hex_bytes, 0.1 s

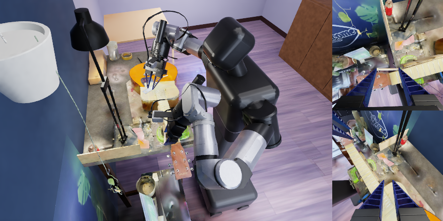R -79 646 766, -27 78 -56, -93 -5 37, 25. L -1 692 486, -46 89 2, 2 -2 100, 65. Camera 874, 0 73 68, 100 0 0

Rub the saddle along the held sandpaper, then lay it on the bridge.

8117128AA8D078D722C4B7809467FC81C7E37AA6DE
